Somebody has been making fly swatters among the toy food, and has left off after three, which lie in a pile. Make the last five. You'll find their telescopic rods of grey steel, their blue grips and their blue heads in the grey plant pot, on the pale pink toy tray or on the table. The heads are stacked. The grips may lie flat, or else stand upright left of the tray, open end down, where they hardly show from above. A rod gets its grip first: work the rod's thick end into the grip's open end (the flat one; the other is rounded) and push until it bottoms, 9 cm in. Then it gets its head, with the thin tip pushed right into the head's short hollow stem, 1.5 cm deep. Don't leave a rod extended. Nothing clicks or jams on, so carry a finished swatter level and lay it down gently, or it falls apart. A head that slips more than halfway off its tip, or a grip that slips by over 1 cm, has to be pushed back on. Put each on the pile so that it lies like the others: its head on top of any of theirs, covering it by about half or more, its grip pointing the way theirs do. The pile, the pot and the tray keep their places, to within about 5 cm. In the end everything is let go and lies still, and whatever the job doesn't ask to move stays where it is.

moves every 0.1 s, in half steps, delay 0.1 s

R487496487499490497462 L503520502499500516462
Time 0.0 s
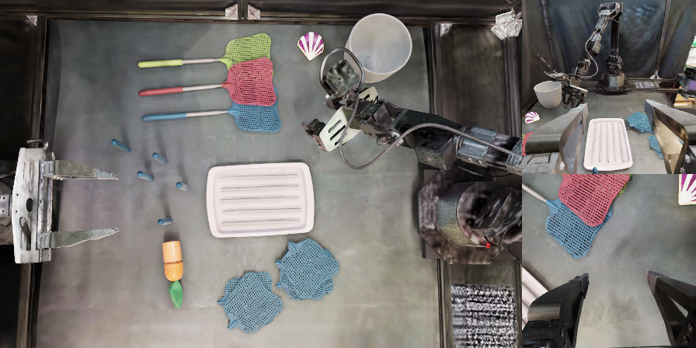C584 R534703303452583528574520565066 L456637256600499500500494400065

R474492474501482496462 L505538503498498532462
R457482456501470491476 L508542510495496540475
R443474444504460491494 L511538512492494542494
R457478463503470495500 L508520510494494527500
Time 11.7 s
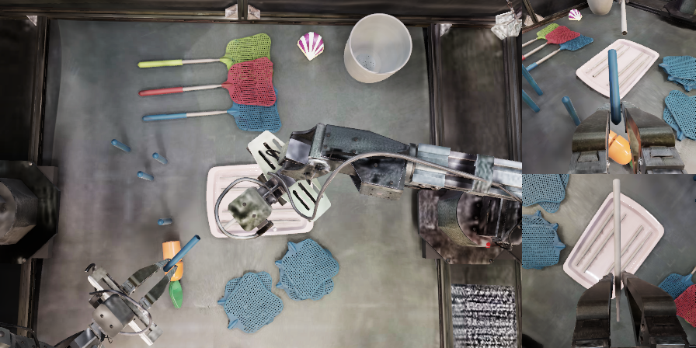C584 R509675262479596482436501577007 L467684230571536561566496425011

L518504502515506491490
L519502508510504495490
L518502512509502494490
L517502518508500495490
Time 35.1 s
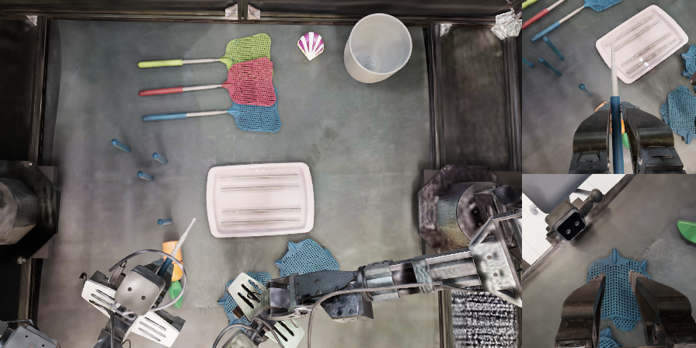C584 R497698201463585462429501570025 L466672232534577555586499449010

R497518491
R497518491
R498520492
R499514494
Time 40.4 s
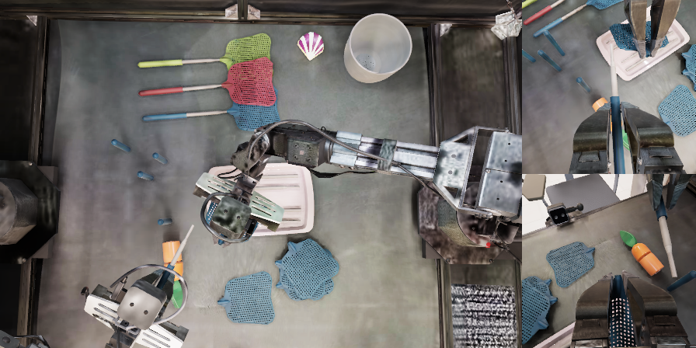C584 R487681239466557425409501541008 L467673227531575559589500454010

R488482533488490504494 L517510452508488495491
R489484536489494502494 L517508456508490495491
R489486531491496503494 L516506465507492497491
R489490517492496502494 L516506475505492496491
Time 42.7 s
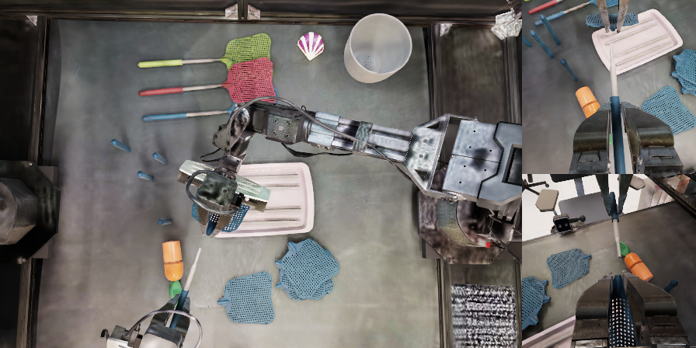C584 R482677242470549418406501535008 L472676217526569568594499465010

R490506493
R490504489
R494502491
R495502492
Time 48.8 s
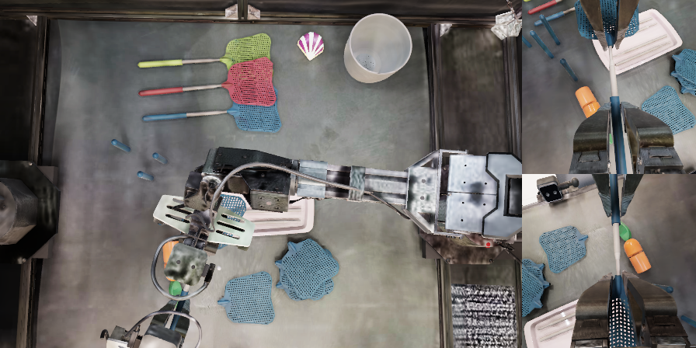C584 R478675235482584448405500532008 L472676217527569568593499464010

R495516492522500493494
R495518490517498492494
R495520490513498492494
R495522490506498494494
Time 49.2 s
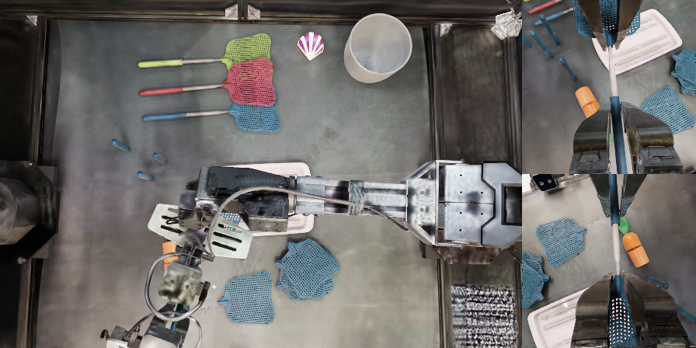C584 R478675234485589458405499532008 L472676217527569568593499464010

R495522490
R497520491
R498522492
R497520493
R497520493
R497520493 L501500503500500500514
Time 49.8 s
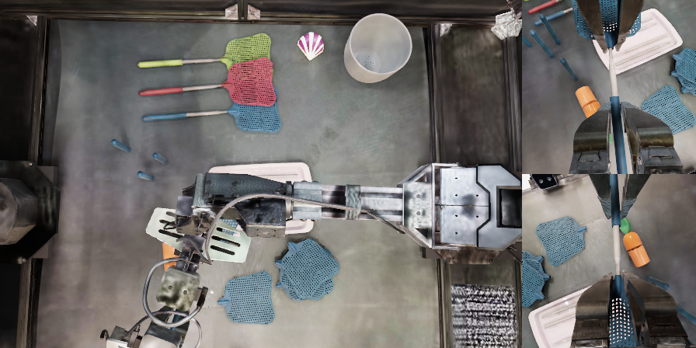C584 R478675233486590458405500531008 L472676216526569567593499464010

R496516495 L501500503502500501510
R498510496 L502500501500500500507
R498504503
R497500512
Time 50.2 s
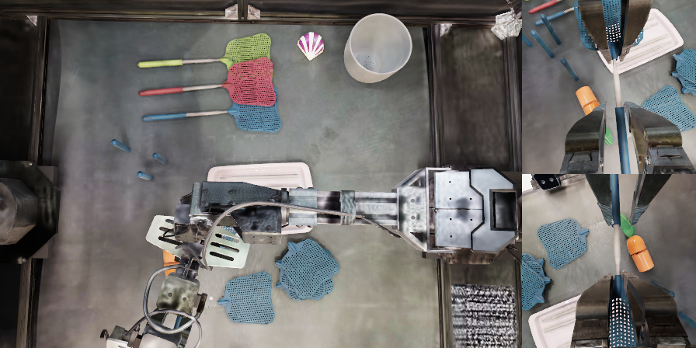C584 R478677231488590458405501530008 L472676217526569568594499465019

R498500513
R499500509 L499506497
R499500509 L499512494
R499500509 L498510496
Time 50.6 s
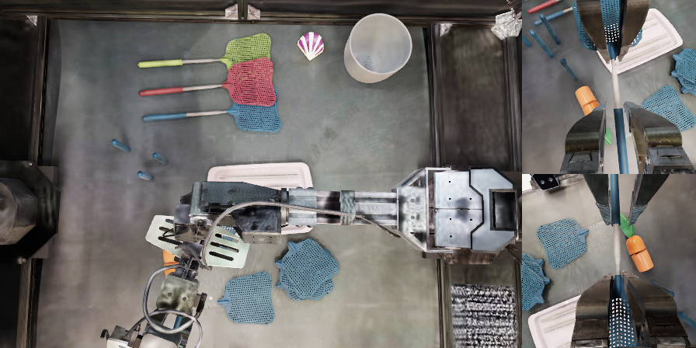C584 R477677231487590458405501530008 L472676216527569567593499464019

R499500504 L496512495
R501500503 L495516492
L494514494
L493510496
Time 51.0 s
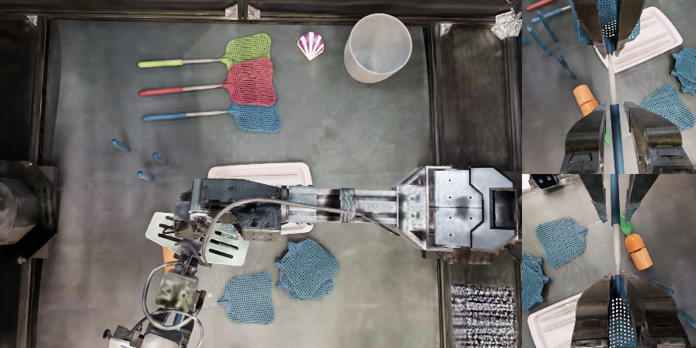C584 R477677232487590458405501531008 L473678216527569567594498465019

L492506497
L495506497502500501481
L495506497502500501481
L493506496502500501492
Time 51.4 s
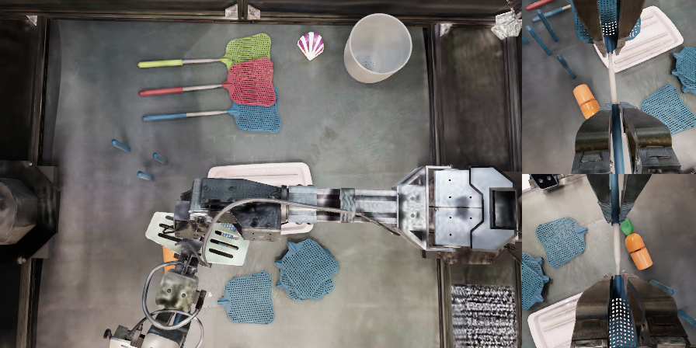C584 R477677232487590458405501531008 L473678216526569568594498465000

L494504494
L495504497
L497502498
hold
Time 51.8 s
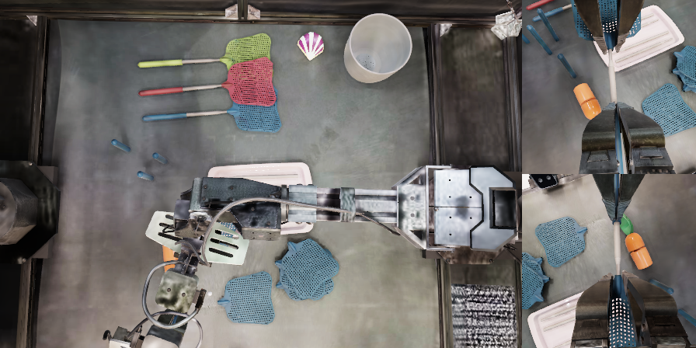C584 R477677232487590458405501531008 L472678216526569568594499465000

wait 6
R500500500497500501494 L499500497500500500524
R499500497493500503494 L499498494500500500524
R500502500488500504494 L497500491500500500517
R501504506482502505494 L497498486
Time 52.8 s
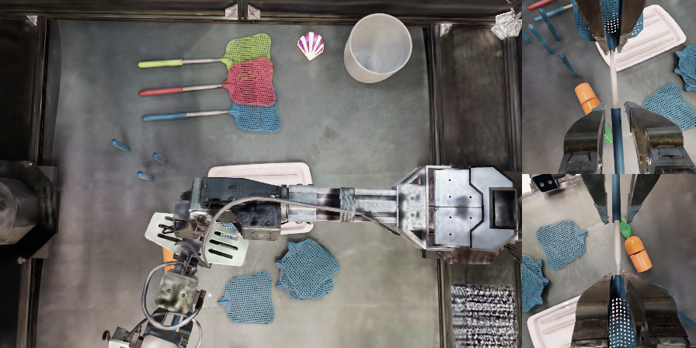C584 R477677231486588455405500530008 L471679216525569568594500465023

R503502509480502506494 L499498480
R503496509478502507494 L499496480
R506492506481502507494 L500494481
R504490505487502506494 L501492484
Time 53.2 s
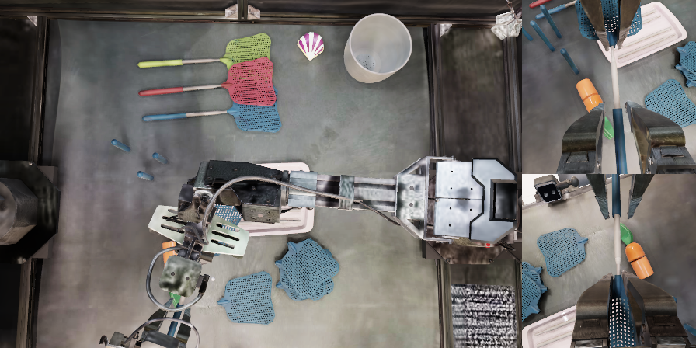C584 R477679231483581444405501530008 L470679213525568568594500465023

R505490503493502503494 L502494489
R505492503 L504496491
R504490505 L504494493
R505492503 L504494493
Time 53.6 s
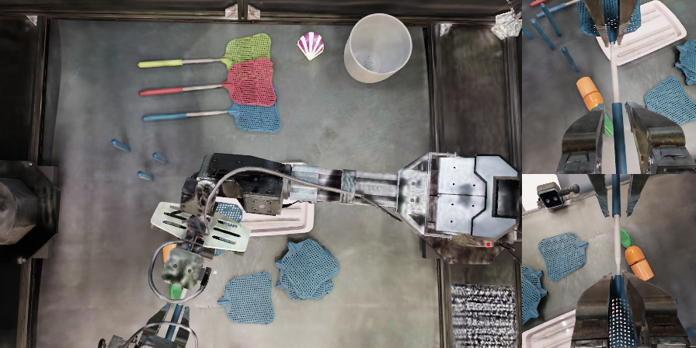C584 R477678231483580442405501531008 L470679213525568568594500465023

R504494505 L504496493
R505494503 L504494493
R502498504 L505496496
L504496498
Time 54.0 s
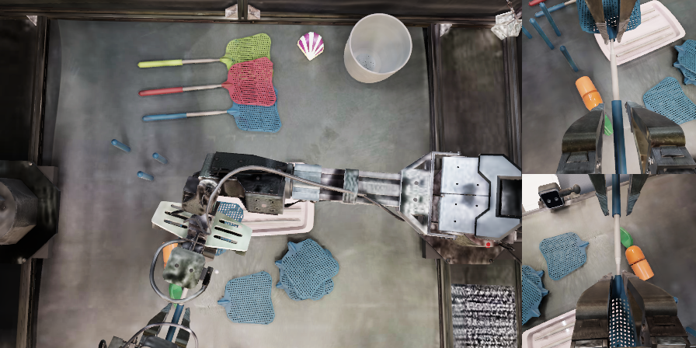C584 R477678232482580442405501531008 L470679212526569568594499465023

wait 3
L499502497
L496502495
L495502492
L495502490
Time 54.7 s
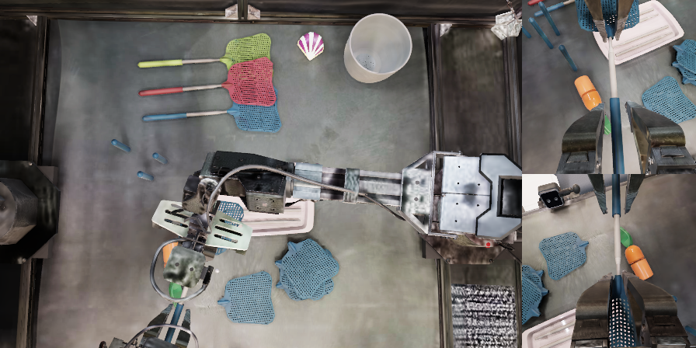C584 R477677232482579442405501531008 L470679211526569568594499465023

L497504493
L498502496
L498502499500500500477
L498500499500500500477
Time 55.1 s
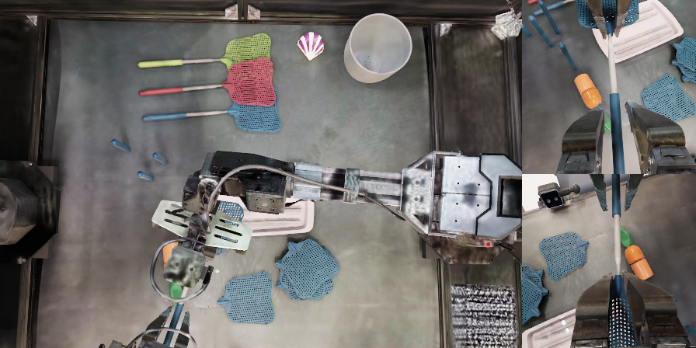C584 R477677232482579442405501531008 L470679210526569568594499465011

L498502499500500500489
L498500499500500500490
L500500500500500500490
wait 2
L501500503
L502500508
L505500515
L507500522
L508496524
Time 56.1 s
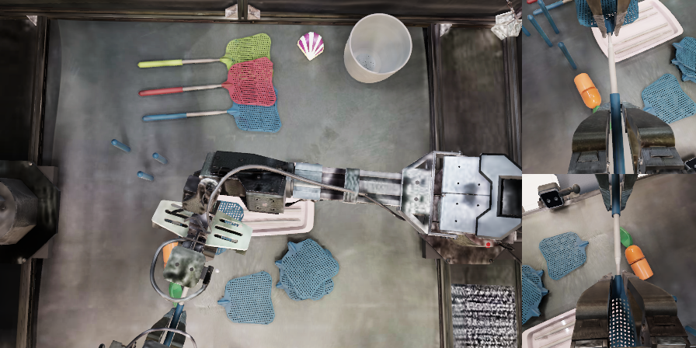C584 R477678232482580442405501531008 L470680210527569568593499464011

L508494524
L509492527
R501498496 L510492528
L509492527
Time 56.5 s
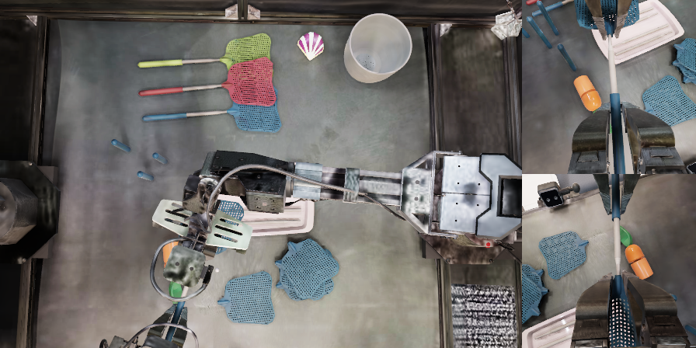C584 R477678232482580442405501531008 L471680212526569568593499464011

L507492522
L506492520
L505492518
L505492518
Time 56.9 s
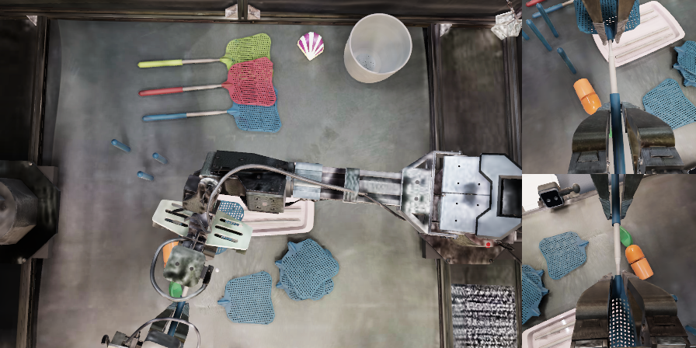C584 R477678232482580442405501531008 L471680214526569568594499465011

L505492515
L505492515
L505492515
L505490515
L502494511
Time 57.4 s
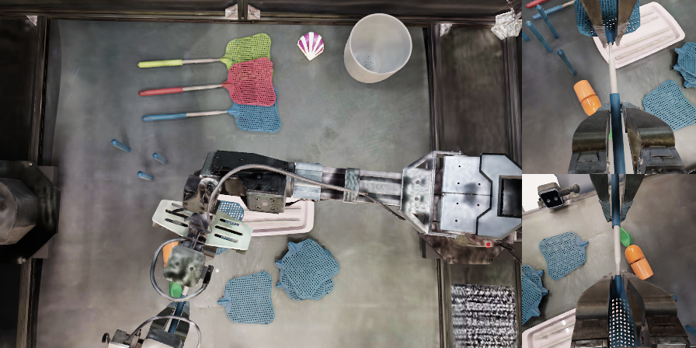C584 R477677232482579442405501531008 L472679215526569568594499465011

L501498506
hold
hold
hold
R498500499500500500519
